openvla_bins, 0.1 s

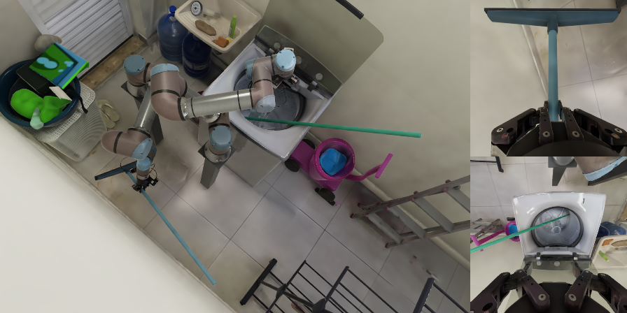R 240 -383 1373, 17 -7 98, -77 -64 9, 87. L -624 226 1914, -27 63 73, 75 -35 57, 24. Camera 2448, 16 -30 -94

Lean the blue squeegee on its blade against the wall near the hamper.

128 128 128 128 128 128 254 132 125 133 111 128 133 0
